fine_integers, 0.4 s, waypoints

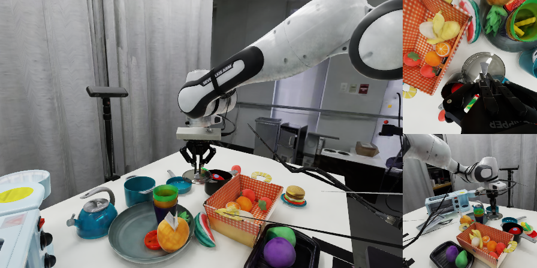R 726 -136 147, -2 -3 -100, 86 51 -3, 12. Camera 341 437 472, 53 -81 -26, -83 -56 5
72610,-13558,14727,-15512,-27291,563,1206

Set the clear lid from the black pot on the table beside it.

72867,-12092,14156,-15637,-27174,-55,21
